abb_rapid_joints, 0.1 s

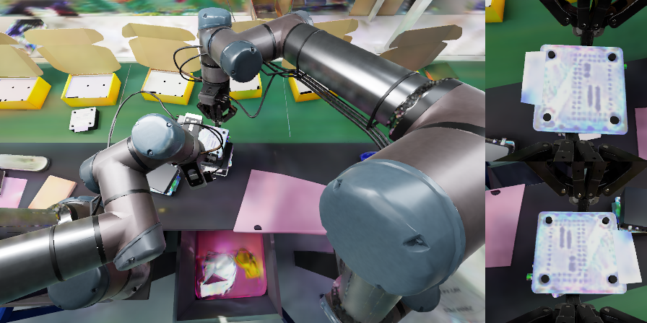R joints 120 -61 75 -91 -77 43, 451 90 167, -29 8 -95, 25 97 0, 0. L joints 25 -107 134 -128 -76 -229, 335 133 161, 29 -6 -96, -25 -97 -1, 0. Camera 72 5 750, 39 0 -92, 0 -100 0
T_ROB_R: MoveAbsJ [119.5,-60.8,75.0,-91.1,-77.3,43.3], vmax, fine, tool0;
T_ROB_R: g_MoveTo 0.4;
T_ROB_L: MoveAbsJ [24.9,-107.1,134.2,-128.0,-76.1,-228.5], vmax, fine, tool0;
T_ROB_L: g_MoveTo 0.4;

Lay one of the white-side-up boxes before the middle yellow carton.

T_ROB_R: MoveAbsJ [118.4,-59.5,73.1,-89.7,-77.2,42.7], vmax, fine, tool0;
T_ROB_R: g_MoveTo 0.0;
T_ROB_L: MoveAbsJ [28.3,-103.8,131.7,-130.8,-76.9,-224.7], vmax, fine, tool0;
T_ROB_L: g_MoveTo 0.0;
